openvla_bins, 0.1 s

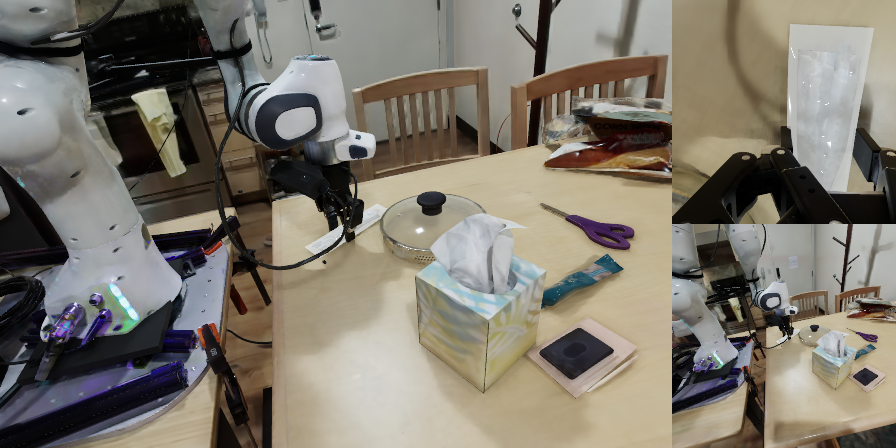R 12 15 849, 15 83 54, -62 -34 70, 49. Camera 478, -17 -83 -53

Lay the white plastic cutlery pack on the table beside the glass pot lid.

128 128 128 128 128 128 48
